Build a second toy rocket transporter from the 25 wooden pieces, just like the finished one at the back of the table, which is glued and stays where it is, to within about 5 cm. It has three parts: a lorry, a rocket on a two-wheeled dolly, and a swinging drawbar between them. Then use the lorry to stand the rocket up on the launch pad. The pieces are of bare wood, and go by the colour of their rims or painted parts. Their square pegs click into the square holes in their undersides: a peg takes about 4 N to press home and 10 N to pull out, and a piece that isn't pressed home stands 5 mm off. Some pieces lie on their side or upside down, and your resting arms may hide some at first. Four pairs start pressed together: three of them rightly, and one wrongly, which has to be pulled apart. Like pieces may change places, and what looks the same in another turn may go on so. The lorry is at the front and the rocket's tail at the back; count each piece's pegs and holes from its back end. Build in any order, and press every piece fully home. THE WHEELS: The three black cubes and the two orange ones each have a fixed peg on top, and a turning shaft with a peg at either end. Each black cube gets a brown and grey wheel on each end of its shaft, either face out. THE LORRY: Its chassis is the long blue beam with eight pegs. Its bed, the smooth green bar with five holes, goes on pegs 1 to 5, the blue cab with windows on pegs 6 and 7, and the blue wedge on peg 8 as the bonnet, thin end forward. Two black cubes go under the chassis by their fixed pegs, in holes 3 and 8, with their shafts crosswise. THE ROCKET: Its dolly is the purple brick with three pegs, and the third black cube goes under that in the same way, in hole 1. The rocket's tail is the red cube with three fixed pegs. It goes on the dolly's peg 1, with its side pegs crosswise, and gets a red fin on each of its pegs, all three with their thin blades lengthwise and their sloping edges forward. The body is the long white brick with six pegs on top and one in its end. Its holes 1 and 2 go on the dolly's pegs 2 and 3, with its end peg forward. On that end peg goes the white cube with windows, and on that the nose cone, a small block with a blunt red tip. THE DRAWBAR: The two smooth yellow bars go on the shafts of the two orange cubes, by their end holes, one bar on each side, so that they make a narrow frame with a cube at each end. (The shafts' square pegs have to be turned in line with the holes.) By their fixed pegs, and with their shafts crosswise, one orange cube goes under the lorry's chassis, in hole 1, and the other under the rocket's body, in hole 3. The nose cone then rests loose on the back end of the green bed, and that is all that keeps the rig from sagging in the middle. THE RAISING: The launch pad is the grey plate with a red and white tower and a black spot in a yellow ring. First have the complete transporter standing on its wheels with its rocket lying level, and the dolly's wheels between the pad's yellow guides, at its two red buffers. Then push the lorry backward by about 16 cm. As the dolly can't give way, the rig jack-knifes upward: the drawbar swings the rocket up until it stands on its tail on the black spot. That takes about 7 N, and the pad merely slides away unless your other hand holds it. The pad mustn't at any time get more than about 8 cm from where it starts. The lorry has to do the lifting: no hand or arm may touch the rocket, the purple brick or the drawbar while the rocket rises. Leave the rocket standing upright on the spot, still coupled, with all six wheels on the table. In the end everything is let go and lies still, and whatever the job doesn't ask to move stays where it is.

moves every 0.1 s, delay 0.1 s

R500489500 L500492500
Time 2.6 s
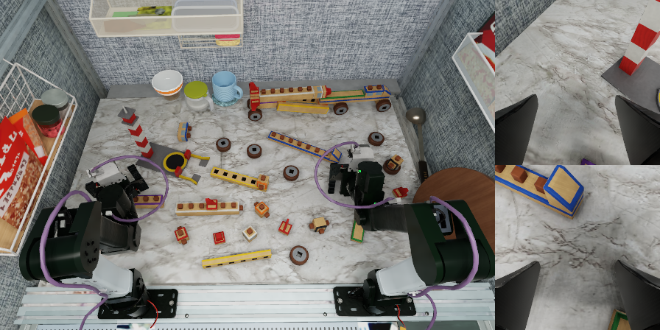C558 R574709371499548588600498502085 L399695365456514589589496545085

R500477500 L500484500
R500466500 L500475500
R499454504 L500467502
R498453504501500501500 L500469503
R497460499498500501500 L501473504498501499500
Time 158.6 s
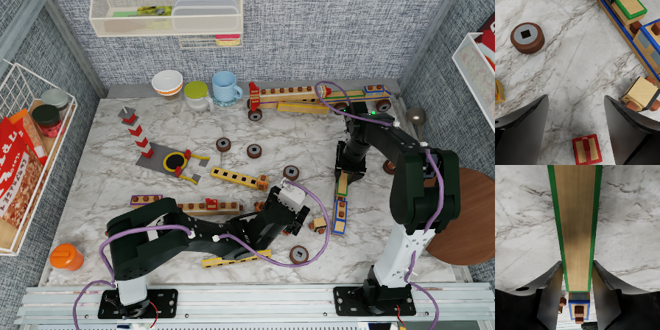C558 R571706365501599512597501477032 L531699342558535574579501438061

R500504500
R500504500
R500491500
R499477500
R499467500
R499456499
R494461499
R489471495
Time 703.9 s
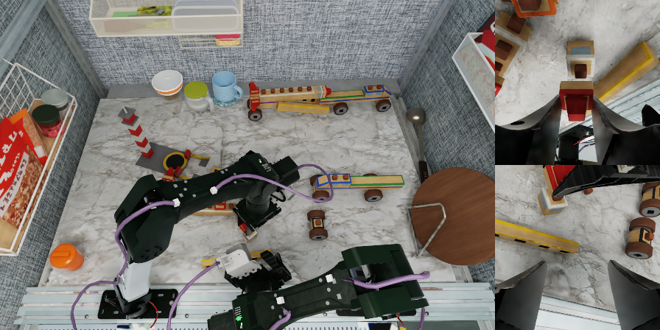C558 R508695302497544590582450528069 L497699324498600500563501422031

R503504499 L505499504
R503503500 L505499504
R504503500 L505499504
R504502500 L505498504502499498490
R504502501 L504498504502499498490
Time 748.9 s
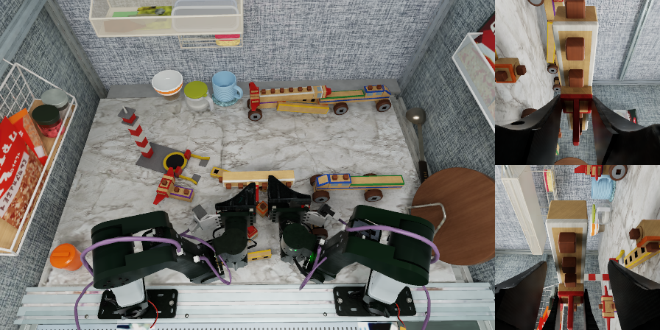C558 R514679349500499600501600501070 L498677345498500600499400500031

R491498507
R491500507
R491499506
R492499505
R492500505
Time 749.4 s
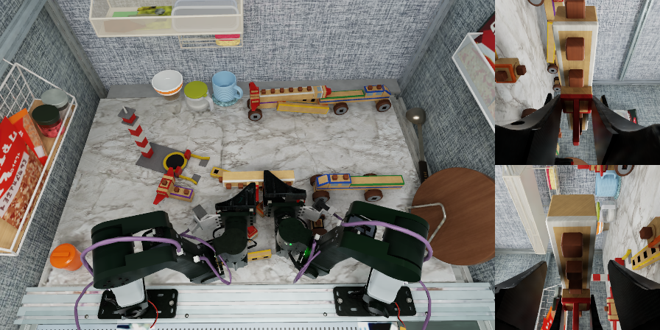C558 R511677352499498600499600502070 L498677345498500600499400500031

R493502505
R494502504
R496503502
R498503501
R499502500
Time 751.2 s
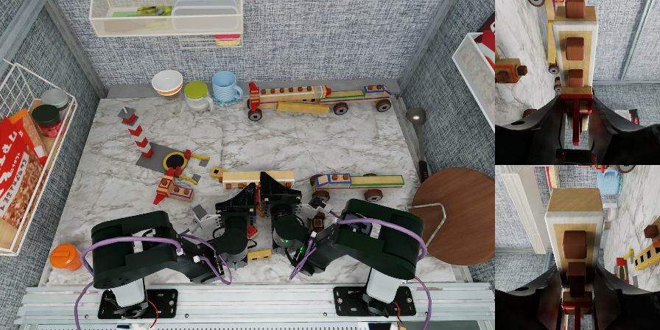C558 R510677353499498600499600502032 L498678345498501600500400501031

hold
hold
hold
hold
hold
R500500505
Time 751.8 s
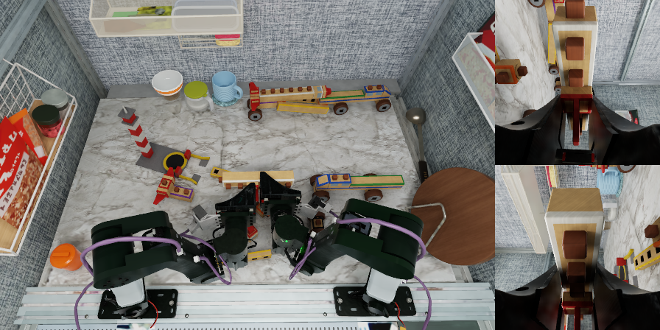C558 R509677353499497600499600503032 L498678345497501600500400501031

R501498510500501500490
R502497515
R503496519500503500490
R505496522500504501490 L503500498
R508495525501506501490 L505500496500504499490
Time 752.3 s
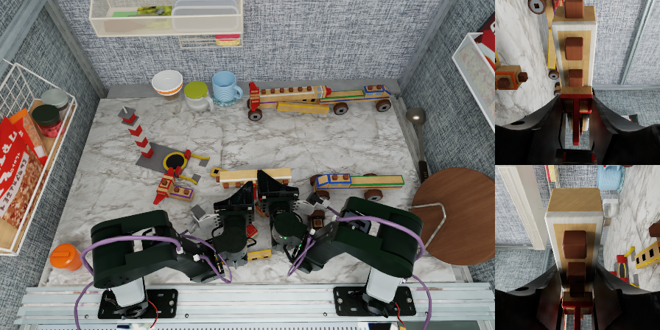C558 R507677355495497600500600503032 L496678347493500600500400500031

R512495529501507501490 L508501494500505499490
R515494532501509501490 L510501493500506499490
R518493533501510501490 L513501491500507499490
R513494524500507502490 L507502495500504500490
R503492513501502503490 L498503501
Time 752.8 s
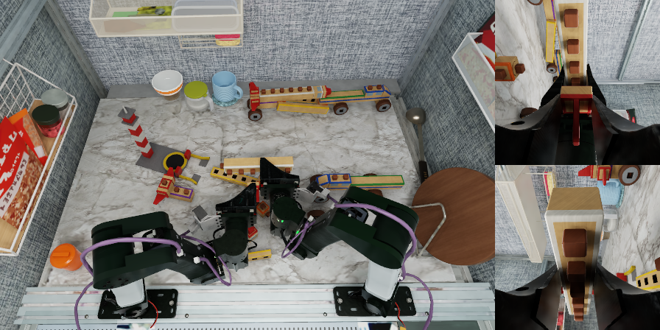C558 R510677365502498600502600502032 L499677344498500600499400500031

R500491507501501504490 L496503503
R500490507502501505490 L495504504
R501490508502501505490 L495505504
R500489510502501505490 L495505503
R501489511502500505490 L495505503
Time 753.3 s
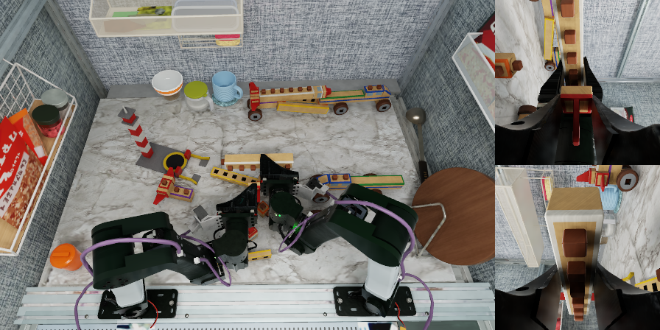C558 R510677368504498600504600502032 L499676344499500600498400500031

R500489509502500505490 L495505503
R500490505502499505490 L495505504499498502490
R499491502502499505490 L495505504499498502490
R499490501503499505490 L495505503
R500490501503500505490 L496505502
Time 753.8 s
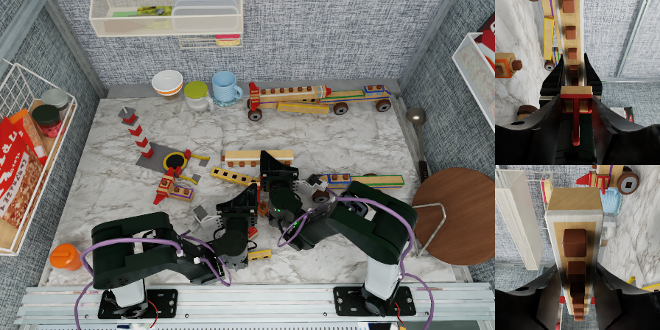C558 R511677370504499600504600501032 L499676344499500600497400500031

R500490501503500506490 L496505503
R500488501503500506490 L496505503
R500486501503500507490 L496505502
R500486501503500507490 L496505502
R500486501503500507490 L496505503
R500486501503500507490 L496505503
R501486501503500507490 L496505502
R501486501503500507490 L496505503
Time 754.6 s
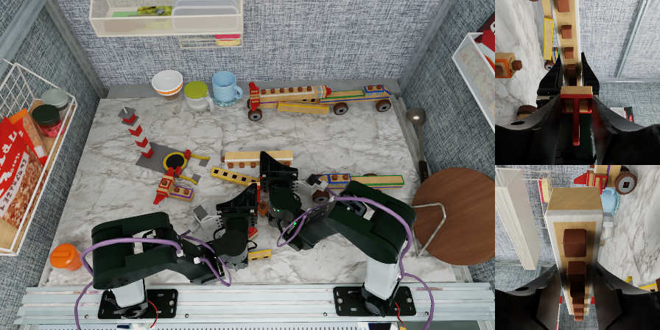C558 R510678370504499600505600501032 L499676344499500600497400500031

R501487500503500506490 L496505503
R501487500503500506490 L496505503
R501490509502500504490 L494503498499499507490
R500491518502500503490 L493501493499500512490
R500488518502500503490 L489499494498500520490
R499489512 L484498497497500527490
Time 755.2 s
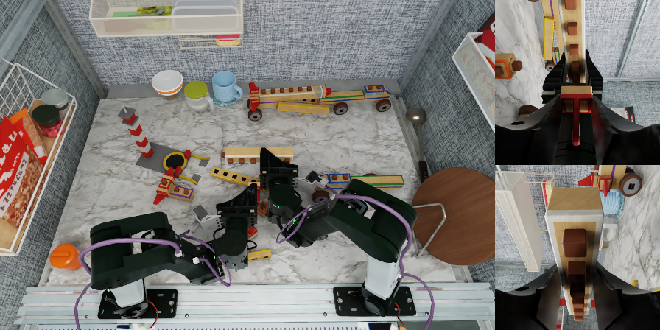C558 R511675374506497600502600503032 L499675344500499600500400499031

R498500503 L481502500496500533490
R497506500 L480509502495501538490
R498504500 L480517503494501541490
R499503500 L479520504493501542490
R500497499501499503490 L478521504493501542490
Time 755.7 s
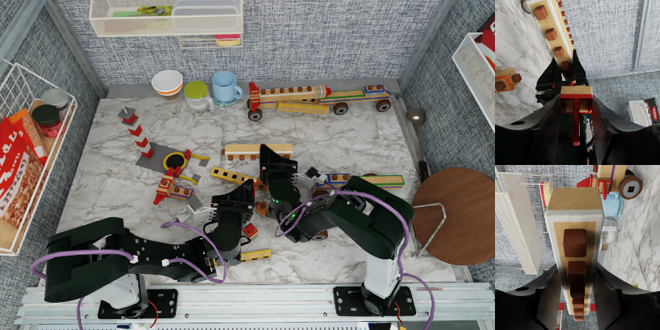C558 R510677375505499600505600501032 L496669343501501600524403501031

R500494499502499503490 L479519504493502542490
R500494499502500503490 L479517505493502541490
R501494499502500503490 L480515505493503540490
R501494499502500503490 L482511505493503538490
R501494499502500503490 L482508505493503537490
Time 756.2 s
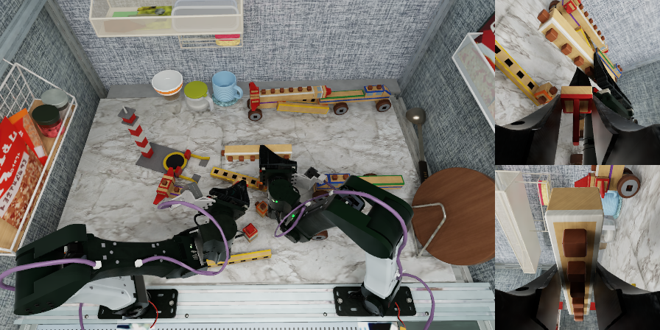C558 R510678375504499600505600501032 L490671344503508600559420505031

R501494499502500503490 L482508505492503537490
R501494499502500503490 L480509505492503537490
R501495499501500503490 L479510504491504537490
R501497499 L478510504491504537490
R501498499 L478509504491505536490
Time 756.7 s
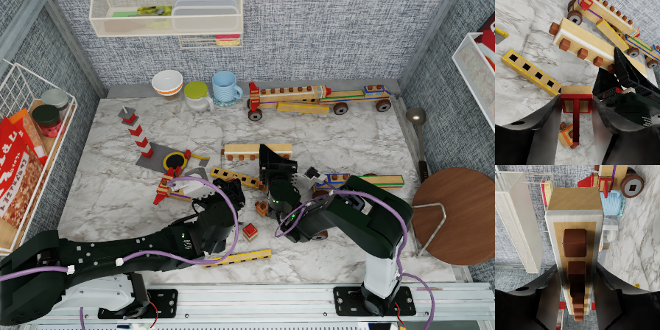C558 R510677375504498600503600502032 L486671346504517598584446506031

R501498499 L479508504491505535490
R501498500 L478508504491506534490
R501498500 L478507504491506534490
R501498499 L477506504491507533490
L478505503490507533490
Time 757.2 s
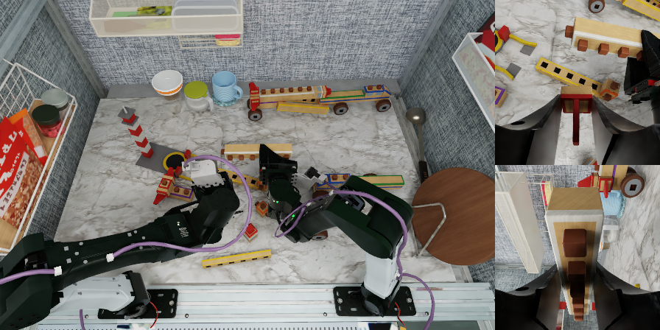C558 R510677375504498600503600502032 L481672348503528596598479503031

R501498499 L478505503490508532490
R501498499 L478504503489508532490
R501498500 L477506504489509532490
L477508504488509532490
L478510504487510532490
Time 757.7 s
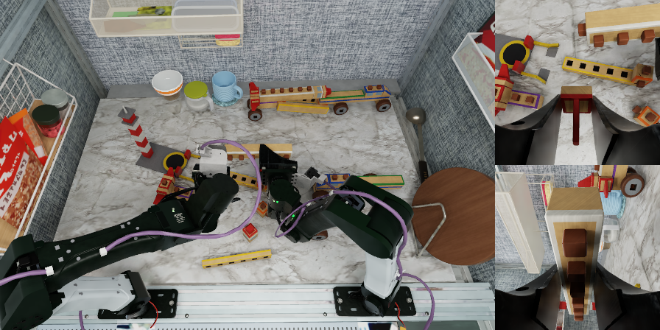C558 R510677375504498600502600502032 L476671350502539592599509494031

L478510503486511531490
L478509503486511530490
L478508503486512529490
L478508503486513529490
L478509503485513529490
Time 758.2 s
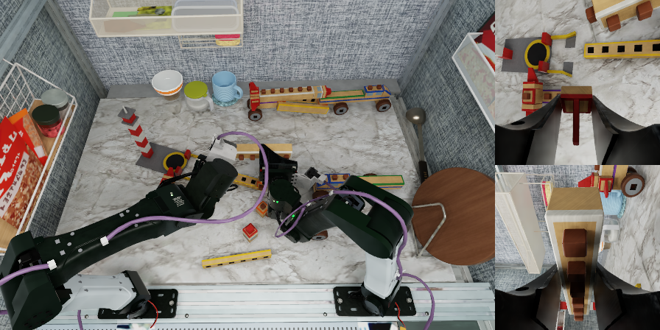C558 R510677375504498600502600502032 L471673351500553585590536478031

L478508503485514528490
L478507503484514527490
L477507503484515526490
L477507502483516525490
L477507502482517524490
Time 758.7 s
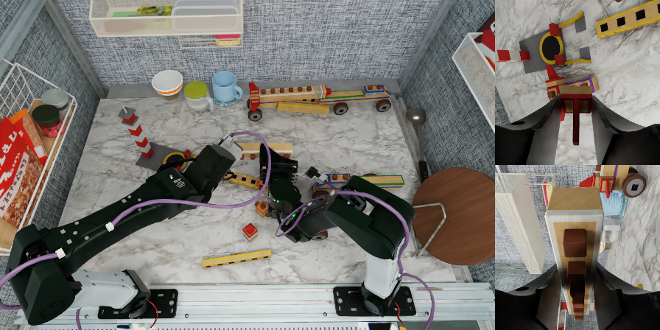C558 R510676375504498600502600502032 L465674353496566575573553457031

L477507502482518523490
L478507502481518521490
L478508501481519521490
L478509501480520519490
L477509501480520518490
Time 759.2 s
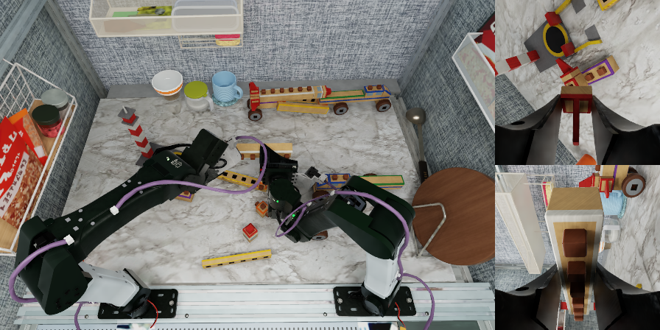C558 R510676375504498600502600502032 L459676355494578562550556434031

L477509500479521517490
L477509500479521516490
L478510499478523514490
L477511499477523512490
L477512498477524510490
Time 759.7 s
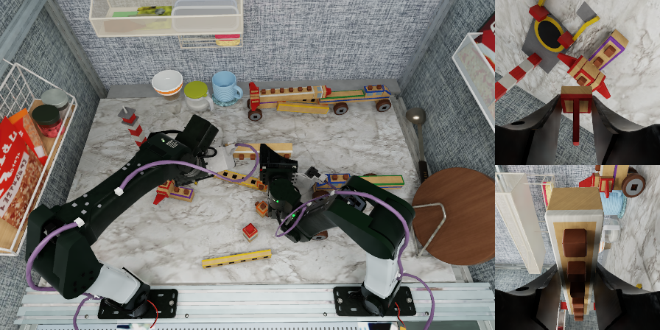C558 R510676375504498600502600502032 L452678357493589545525545414031

L478512498477524509490
L478513497477525507490
L479514496476525505490
L479515496476525503490
L479515495477525501490
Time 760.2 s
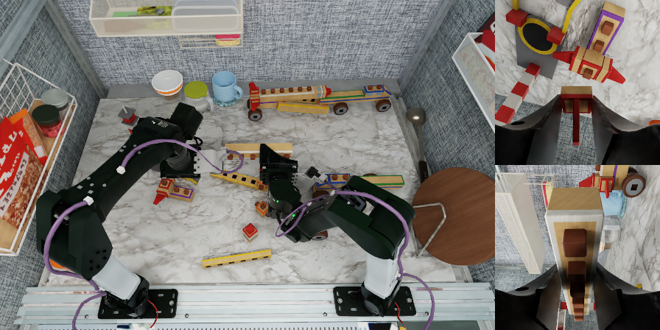C558 R510676375504498600502600502032 L444681360496597523498523403031

L482517493480522500490
L486517491483518499490
L489516491486514499490
L493513491489510499490
L494512492491507500490
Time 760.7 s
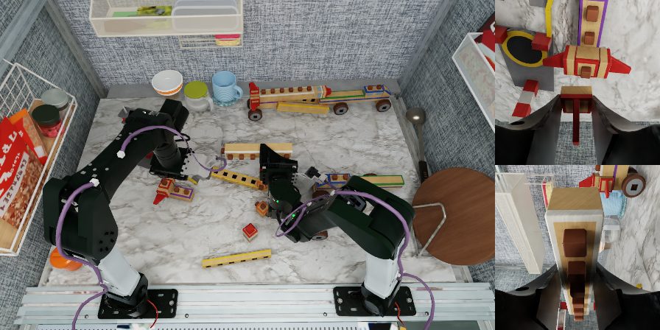C558 R510676375504498600502600502032 L439686360500600509481509402031

L494512492493504500490
L493514492493503500490
L492516492493502500490
L492518492493501501490
L493518491493501501490
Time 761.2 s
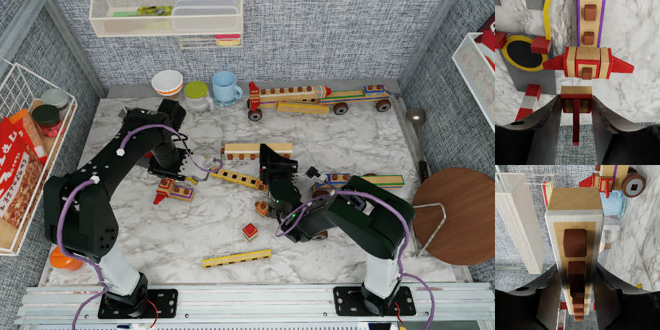C558 R510676375504498600502600502032 L439687361501600508477508403031

L494516490493501501490
L495514489494501501490
L495513489494501501490
L494513489494500501490
L494511489494500501490
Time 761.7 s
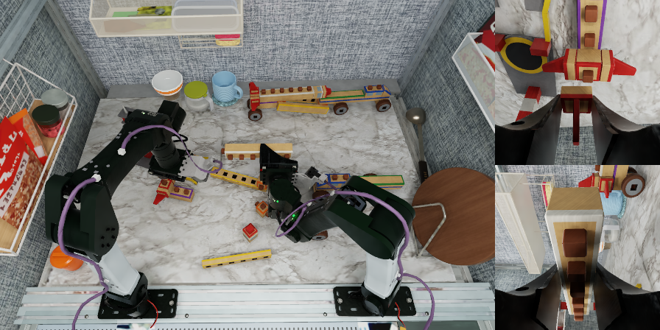C558 R510676375504498600502600502032 L438688361501600508476508403031

L495511489494500501490
L495511489494500501490
L494511489494500501490
L494511489494500501490
L494511489494500501490
L494511489493500501490
L494511488493500501490
L495510489494500501490
L496509490494501501490
L496509490494501501490
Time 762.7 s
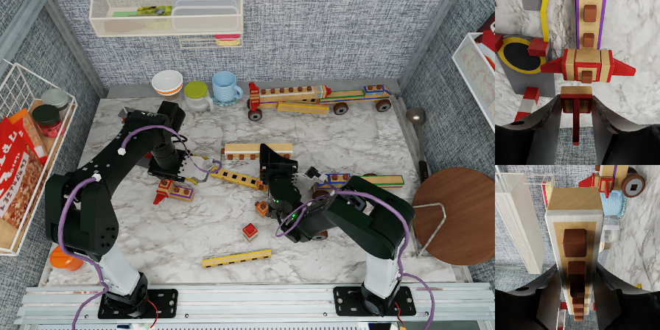C558 R510676375504498600502600502032 L438689361501600507476507403031

L497508491495501501490
L497508490495501501490
L496508490495500501490
L496508491495500501490
L497507491495500501490
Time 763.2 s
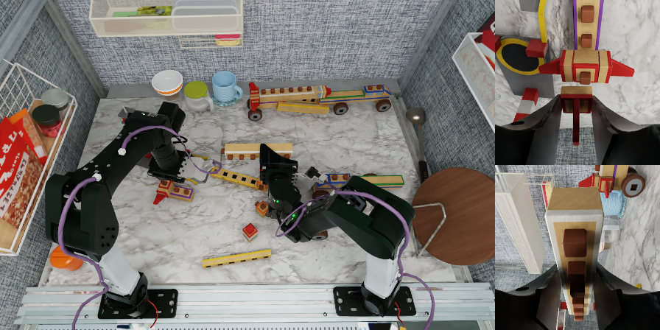C558 R510676375504498600502600502032 L438689361501600506476506403031

L497507492495500501490
L497507492495500501490
L497507492495500501490
L497507492495500501490
L497506492495500501490
L497506492495500501490
L497505492496500501490
L497503493497500500490
L497503494
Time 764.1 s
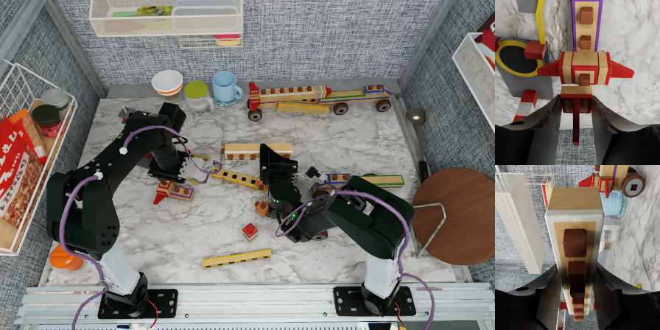C558 R510676375504498600502600502032 L438690360501600505476505403031

L498503494
L498502494
L498502494
L498502494
L498502494
L498502494
L498502495
L498501495
L499500497
L499500498
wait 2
L498502498
L497504498
L497505498
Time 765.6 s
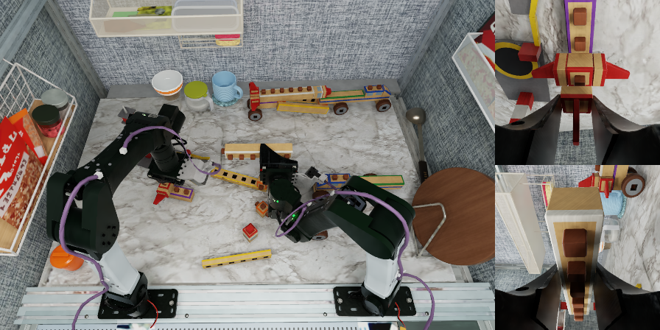C558 R510676375504498600502600502032 L437691359501600503476503403031

L498505501
L500504502
L501503503
L501502505503500500490
L502500506504500500490
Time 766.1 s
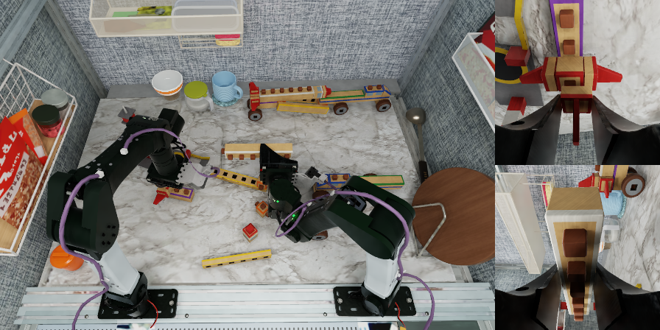C558 R510676375504498600502600502032 L436694357500600500476500403031

L501500506504500500490
L502498506504500500490
L501498506504500500490
L501497506504500500490
L501497505504500500490
L501497506504500500490
L501497506504500500490
L502497506504500500490
L501497506504500500490
L501497506504500500490
L502497506504500500490
L501497506504500500490
L501497505503500500490
L502497506504500500490
L502497506504500500490
L501497506504500500490
L502497506504500500490
L502497506504500500490
L502497506504500500490
L501497506504500500490
L501497506503500500490
L501497505503500500490
L501497505503500500490
L501497505503500500490
L501497505503500500490
L501497505503500500490
L501497505503500500490
L501497505503500500490
